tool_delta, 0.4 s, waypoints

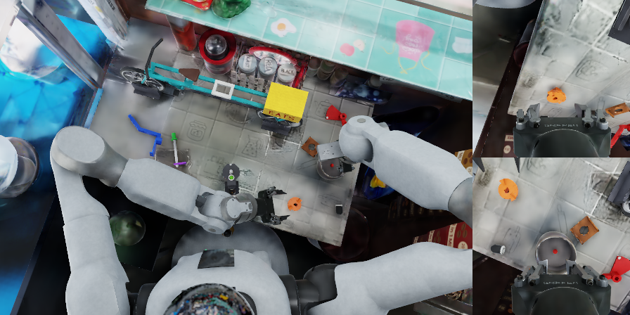R 308 1087 182, 9 100 1, -15 0 99, 32. L 155 1125 53, 68 73 9, -13 0 99, 65. Camera 1182, 0 98 18, 100 0 0

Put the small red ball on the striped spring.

R501500511500500500501 L501501511500500500501
